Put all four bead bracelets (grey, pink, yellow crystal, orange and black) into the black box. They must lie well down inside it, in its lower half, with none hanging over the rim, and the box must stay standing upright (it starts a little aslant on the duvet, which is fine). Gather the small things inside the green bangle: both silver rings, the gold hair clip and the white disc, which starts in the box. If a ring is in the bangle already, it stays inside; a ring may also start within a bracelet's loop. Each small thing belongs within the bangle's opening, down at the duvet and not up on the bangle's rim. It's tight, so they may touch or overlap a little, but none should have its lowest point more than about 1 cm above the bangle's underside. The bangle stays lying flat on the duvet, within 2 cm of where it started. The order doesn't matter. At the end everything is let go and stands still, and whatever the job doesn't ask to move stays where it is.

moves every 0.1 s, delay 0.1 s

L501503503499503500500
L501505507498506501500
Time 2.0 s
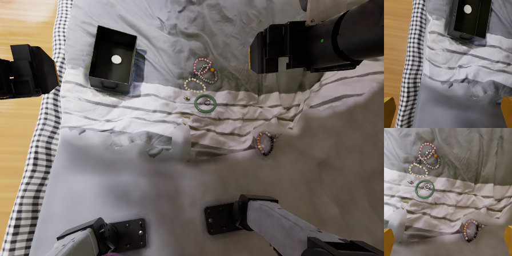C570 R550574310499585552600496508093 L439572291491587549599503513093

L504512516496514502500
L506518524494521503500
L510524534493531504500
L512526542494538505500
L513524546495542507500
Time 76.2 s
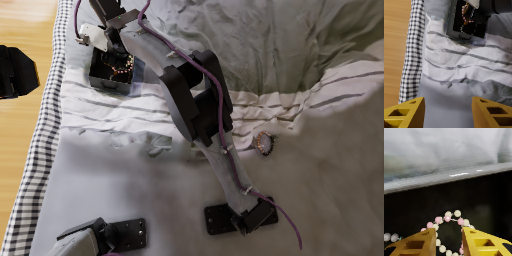C570 R446639357451579537526473593018 L439572292492587549599502512039

R501495500
R501496500
R501496500
R501496500
R501496500
R501496500
R501496500
R501497500
R501498500
hold
R501502499
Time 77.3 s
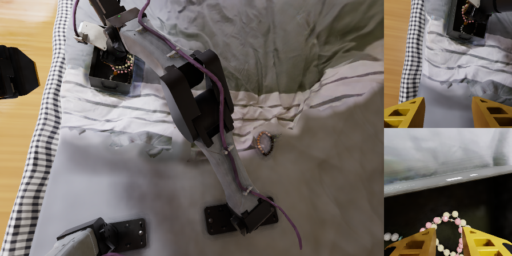C570 R446637357450578538526472592018 L439572292492587549599502512039

R501502499
R501502500
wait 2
R503494499
R505488498
R510476497
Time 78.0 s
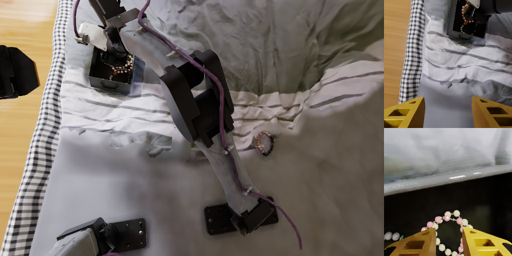C570 R446637357451578538526472592018 L439572292492587549599502512039

R514467495
R520460492497506498500
R524456491496512496500
R534462487494518494500
R543468484494524494500
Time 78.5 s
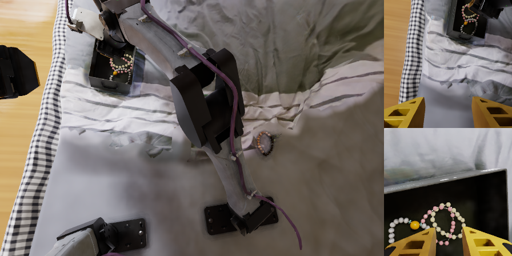C570 R450621355453578542531470590018 L439572292492587549599502512039

R558487475492528493500
R568506468491530493500
R573519467490532493500
R570521472492533494500
R569516479495534496500
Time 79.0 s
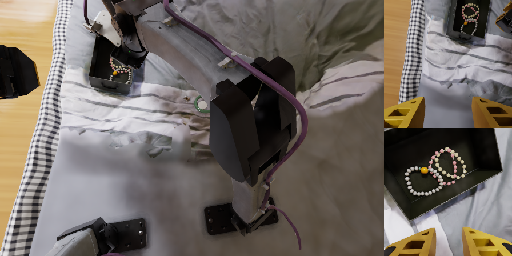C570 R471618341472585545552474582018 L439572292492587549599502512039

R570513481496535497500
R570512479496535497500
R570512477496534498500
R571514474495534498500
R571516472494534497500
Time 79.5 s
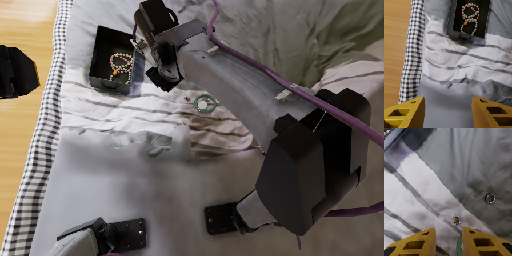C570 R501623327495589545579476556018 L439572292492587549599502512039

R571516471493534497500
R571517467491534497500
R573519462489533498500
R574520459488533498500
R573520457487532498500
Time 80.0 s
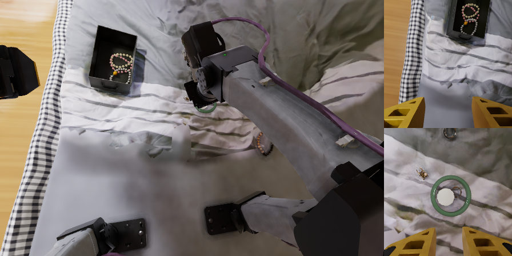C570 R525626317510591540594478526018 L439572292492587549599502512039

R571520455487531499500
R569520454486531500500
R567520452486530501500
R564520451486529503500
R561521450486528505500
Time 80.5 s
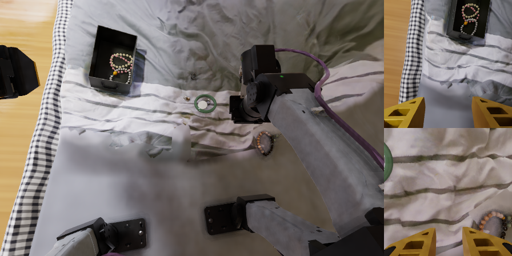C570 R554631304523593527597480487018 L439572292492587549599502512039

R552519454486524506500
R544518458487520507500
R528515466489513507500
R516514471489509507500
R503513479490503507500
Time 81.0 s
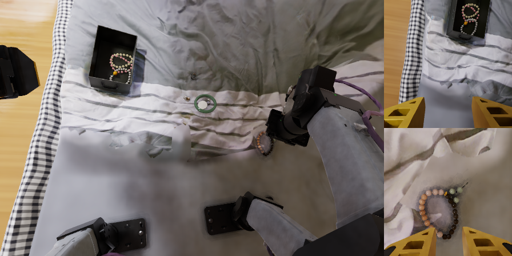C570 R577634291527595513588481457018 L439572292492587549599502512039

R497512483491501507500
R495511484491500506500
R494511485491500506500
R494511485491501506500
R494511485491501506500
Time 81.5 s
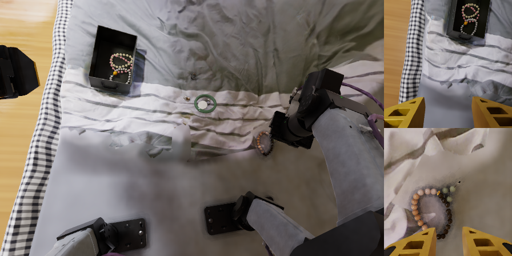C570 R578634290526596513588482456018 L439572292492587549599502512039

R495511486491501505500
R495508489493500504500
R497504494496500502500
R499501497
hold
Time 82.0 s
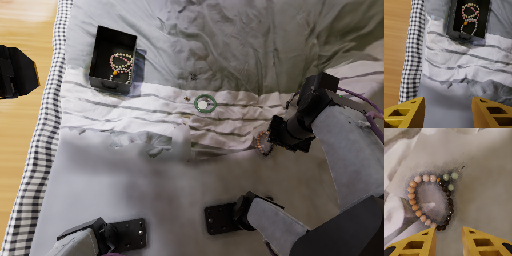C570 R577637287522597505589483457018 L439572292492587549599502512039

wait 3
R500501499501504499500
R499503498500508499500
R498505495500515499500
R498506494500520498500
R498507491500524497500
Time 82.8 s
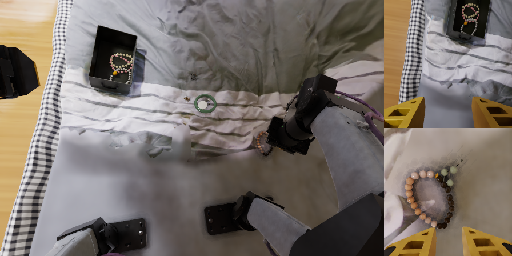C570 R576638285521598503586483451018 L439572292492587549599502512039

R498508491499526496500
R500510492499524495500
R502512493499522495500
R504513496500516495500
R506511501501510495500
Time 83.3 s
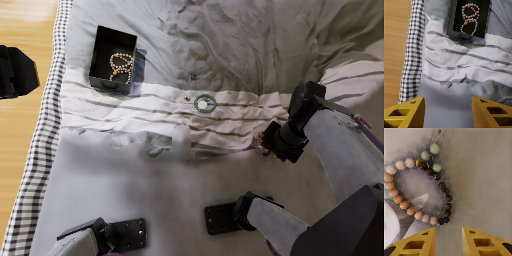C570 R574643280520598493570481431018 L439572292492587549599502512039

R508509506503506494500
R509508508504504494500
R510508507504503494500
R510508507503502494500
R510507507503501494500
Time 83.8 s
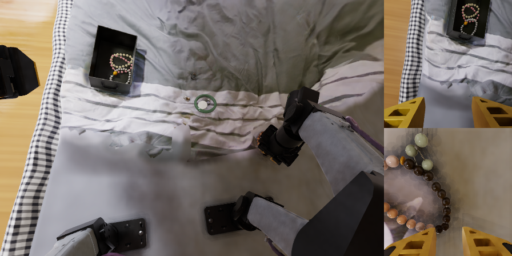C570 R574647279520598492566480428018 L439572292492587549599502512039

R509504508503501495500
R509502507503501495500
R509501507503501495500
R508501506503501495500
R508501506503501495500
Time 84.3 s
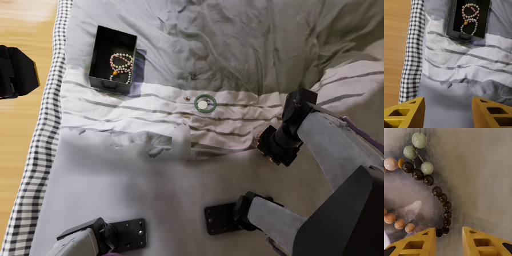C570 R574648279520598491566480428018 L439572292492587549599502512039

R508501506503501495500
R508501506503501495500
R508500506502501495500
R508500506502501495500
R507500506502501496500
R507500506502501496500
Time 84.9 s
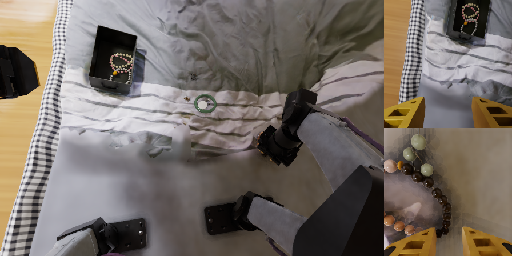C570 R574648279521597492566480428018 L439572292492587549599502512039

R506500505502501496500
R503499502
hold
R499499499
R498499499
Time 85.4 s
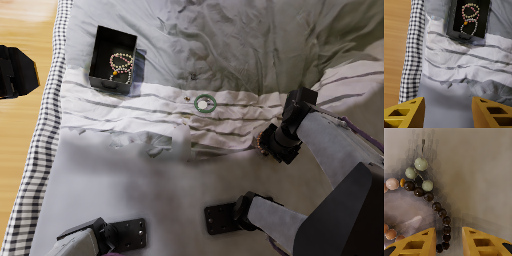C570 R576649281525597494565479427018 L439572292492587549599502512039

R498499499
R499502498
R499505498
R500506498
R500505501
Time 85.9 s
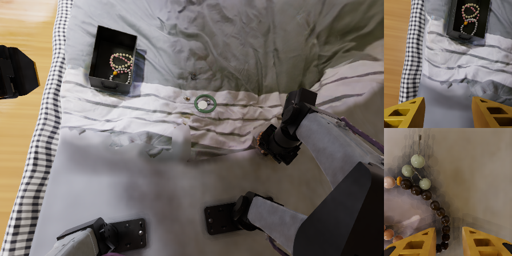C570 R576649280525597493564478426018 L439572292492587549599502512039

R500503502
R500502501500500501482
R500502501500500501482
R500502501500500501494
R500502501500500501495
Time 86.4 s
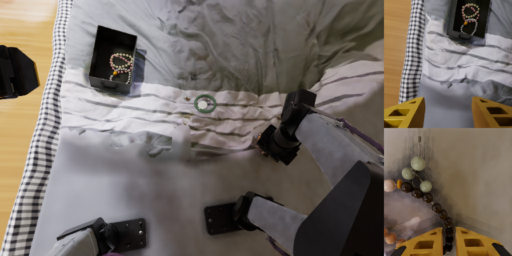C570 R576650280525597494564479426007 L439572292492587549599502512039

R500501501500500501495
R500501501
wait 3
R499494501
R499488501
R498473501500497500495
R498458501501494500495
R497440502503485498495
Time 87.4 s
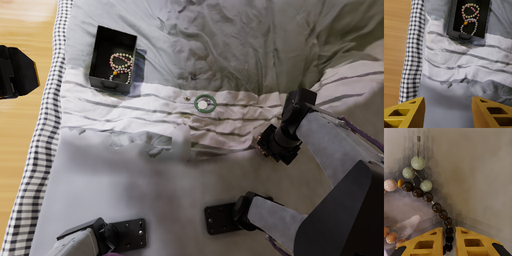C570 R576648280525597493564478427007 L439572292492587549599502512039

R495430500503477497495
R486431500501469497495
R477436501499464497495
R461452508499462497495
R450464514500462496495
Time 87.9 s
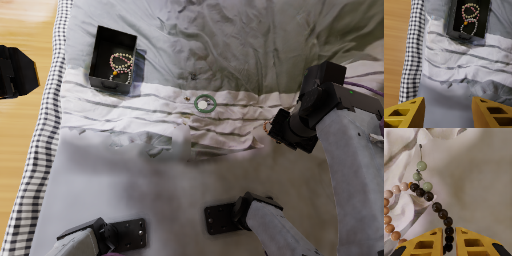C570 R574624287529595509582480446007 L439572292492587549599502512039

R442475520501463496495
R441480524503466496495
R443482529505469497495
R443485533506470497495
R443485537508471498495
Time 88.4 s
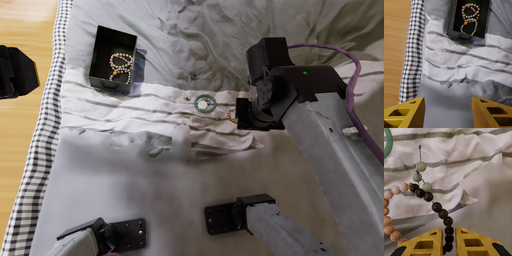C570 R549618296524594523597478491007 L439572292492587549599502512039

R441483541510470499495
R438482545512469501495
R436481546512468502495
R434481546512467503495
R431480546512466504495
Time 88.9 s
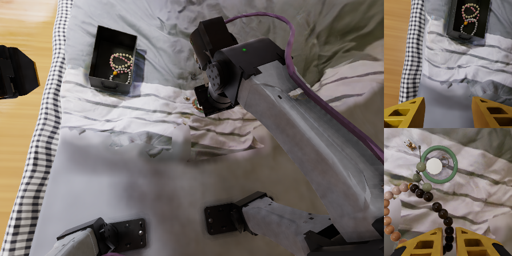C570 R526617310514593535593476527006 L439572292492587549599502512039

R428480545511465506495
R426480544510464507495
R424481543510463508495
R423481541509463509495
R422480539509462510495
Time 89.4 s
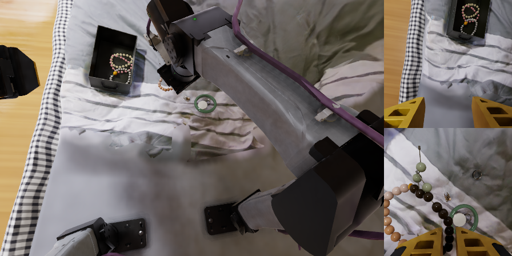C570 R502615326496590543577475559006 L439572292492587549599502512039

R421479538508461510495
R420479536508461510495
R420480534507461511495
R424489527505463510495
R430498521503465508495
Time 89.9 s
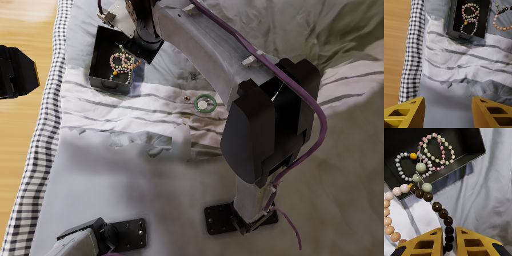C570 R474612345471585543549475583006 L439572292492587549599502512039

R442519510500473506495
R450535503499479504495
R460544497498486503495
R461540502501490505495
R464531505504492507495
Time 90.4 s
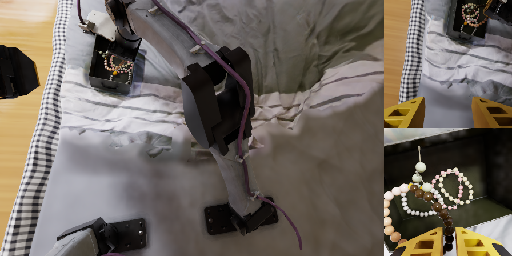C570 R458626350461586533529478593006 L439572292492587549599502512039

R467527505504494507495
R471522504503494507495
R473518503503495506495
R478510501502495506495
R481503499502495505495
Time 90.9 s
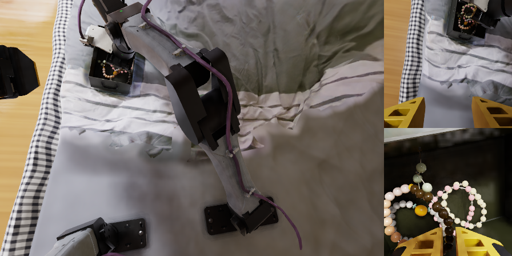C570 R453637353459585534528477593006 L439572292492587549599502512039

R483499497502495505514
R483498496501495505513
R484499496501495505510
R484498496501496505500
R486499496501496504500
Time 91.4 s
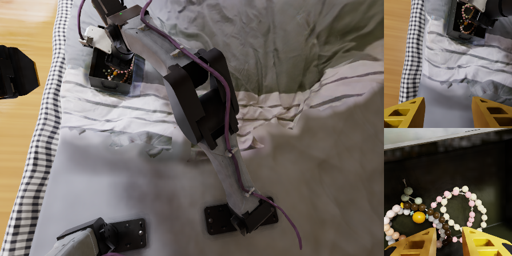C570 R450638353456583534527476593018 L439572292492587549599502512039

R491501496500497502500
R496501498
R500502500
R501502501
R501500501
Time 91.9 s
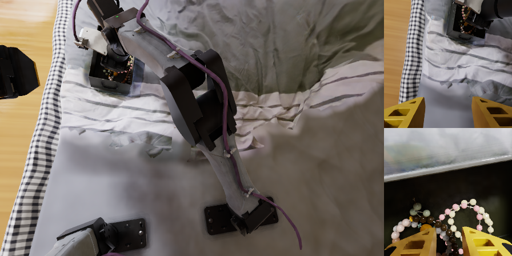C570 R448638352454582533525477594018 L439572292492587549599502512039

R501498502
R501497502
R501498502
R501498502
R501498502
R501497502
R501497501
R501498500
hold
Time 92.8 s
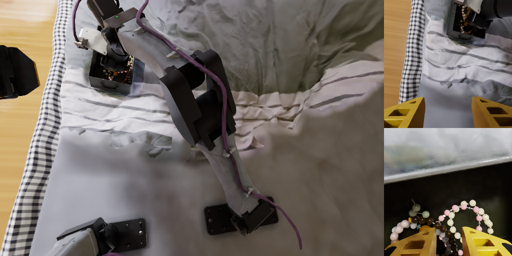C570 R447638352454582533525476594018 L439572292492587549599502512039

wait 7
R504493499
R506486498
R510473496
R513458495
R518441494500503497500
R522423496499506494500
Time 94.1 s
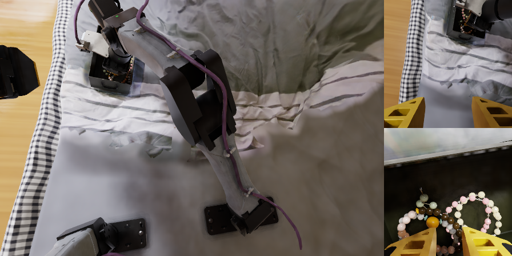C570 R450639349457585529524480595018 L439572292492587549599502512039

R532428493498509490500
R545455485494511486500
R567510472485515478500
R580532467481517475500
R584529469483518477500
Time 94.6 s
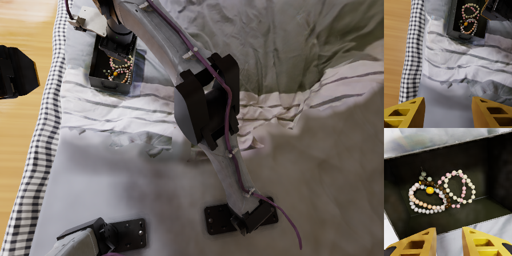C570 R460623347470591528528481594018 L439572292492587549599502512039

R581516474488518480500
R578510476490519483506
R577511475489519483506
R571512475488518484505
R566513476488516485500
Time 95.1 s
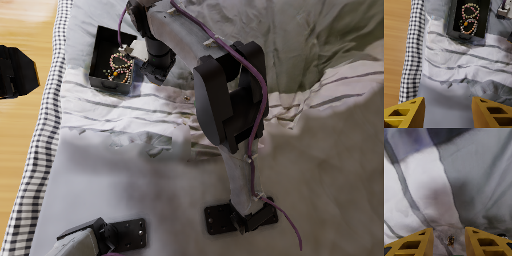C570 R490638337498599510544492589024 L439572292492587549599502512039

R550507478491513488500
R538499481493510491500
R523491487497506494500
R514487489499504496500
R512486490499503496500
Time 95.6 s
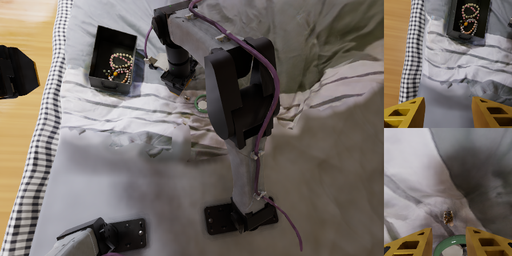C570 R505645333509600499554496584025 L439572292492587549599502512039

R511486490499503496500
R511485491499502497500
R510485491499502497500
R509487492500502497500
R507492494
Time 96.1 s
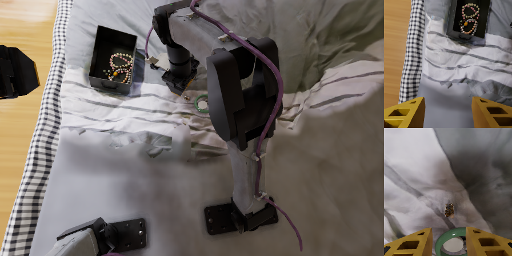C570 R506642332511599499555494583025 L439572292492587549599502512039

R505499496
R502503498
R501503499
R500502500
R499502500
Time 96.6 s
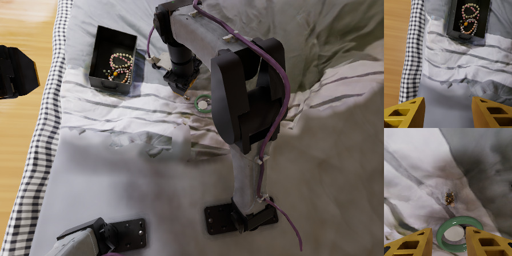C570 R508641330513599499556494583025 L439572292492587549599502512039

R499502501
R499502501
R499502501
R499502501
R499502501
R499502501
R499502501
R499502501
R499502501
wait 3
R501506501500504501500
R502510501499507501500
R504518501500510501500
R504524500500511501500
R502524500499509501500
R499522502500506502500
R497520503501503502500
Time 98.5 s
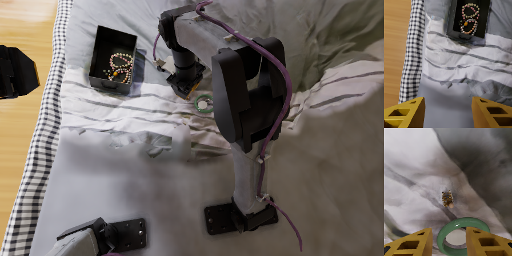C570 R510645330514599497563493577025 L439572292492587549599502512039

R498521501
R498520501
R497516501
R497516501
R498517501
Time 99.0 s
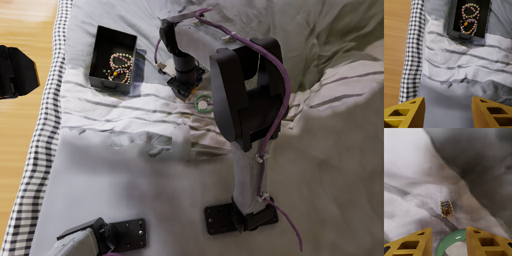C570 R511649330514599498564493577025 L439572292492587549599502512039

R498518500
R498517500
R498514500
R498511501
R498510500
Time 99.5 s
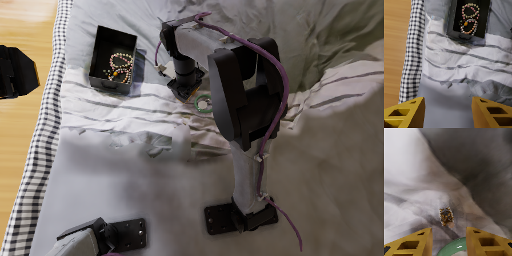C570 R511651330513599498564493577025 L439572292492587549599502512039

R498510500
R499510499
R499508499
R499505500
R498502501
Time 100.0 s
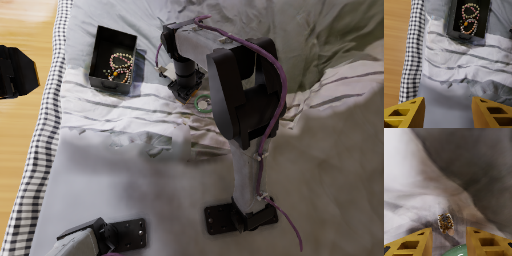C570 R511653330513599498564493576025 L439572292492587549599502512039

R498500500
hold
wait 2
R500502500
R500505500
R500508499
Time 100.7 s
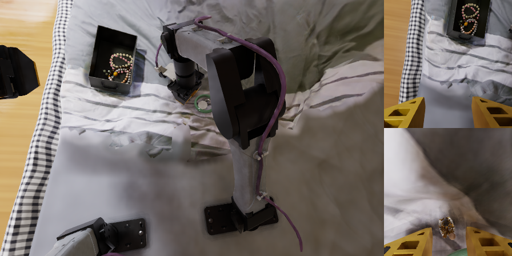C570 R510654330512599498565494576025 L439572292492587549599502512039

R501510499
R501510499
R501510499
R501510499
R501509499
R501509499
R501509499
R501510499500500500475
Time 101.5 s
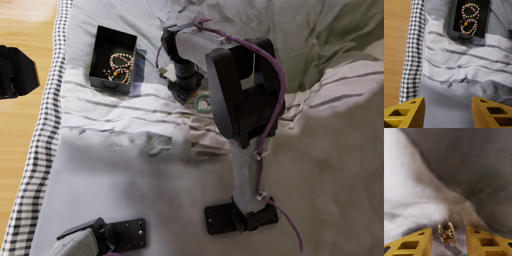C570 R510655330512599498565494576025 L439572292492587549599502512039

R500509499500500500475
R500507500499500500490
R500507499499500500490
R500507500499500500490
R500507500
R500507500
R500507500
R500507500
R500507500
R500507500
R500507500
R500507500
R500499500
R500492500
R501476500498495500490
R502460500496489500490
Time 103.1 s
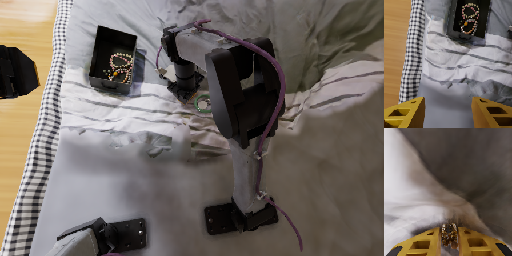C570 R511656330512599498565494576011 L439572292492587549599502512039

R518452496494481500490
R535452489492475500490
R551455480490472499490
R556451478491471500490
R544454480493474500490
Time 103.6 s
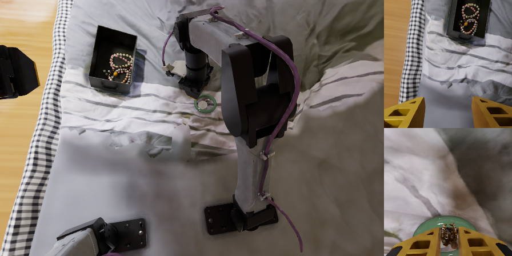C570 R520647330512599492550501587011 L439572292492587549599502512039

R532462483495477499490
R518472486496483498490
R511478487497488497490
R507479489498491497490
R506479489499493497490
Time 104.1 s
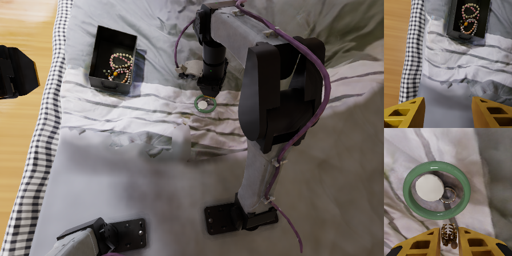C570 R528642328511599490534506594011 L439572292492587549599502512039

R506479490499495497490
R505479490500496497490
R505481492500497498490
R503486494
R501495496
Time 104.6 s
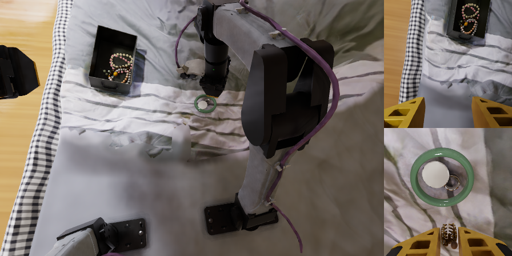C570 R529637326513599490531505595011 L439572292492587549599502512039

hold
R499502500
R499502501
R499502501
R499502501
R499502501
R499502501
R499502501
R499502501
R499502501
R499502501
R499502501
R499502501
R499502501
R499502501
R499502501
R497509500
R495515499
R493524498
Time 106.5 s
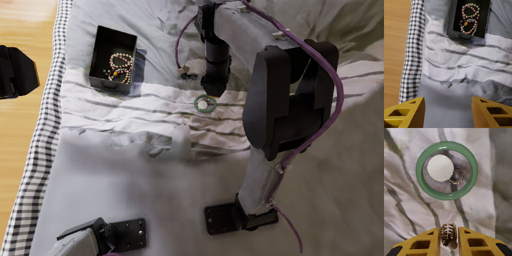C570 R530636325514598490530506595011 L439572292492587549599502512039

R492528498
R492528500500501500490
R494521503
R495518504
R496516502
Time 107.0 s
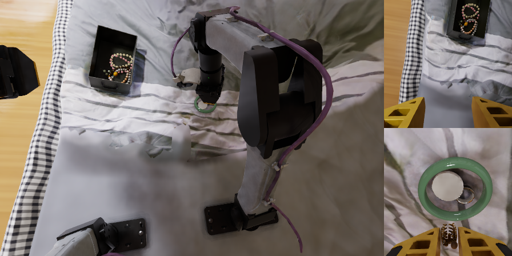C570 R527643323515598488528507596011 L439572292492587549599502512039

R497517501
R497516500
R498516501
R498515501
R498516500
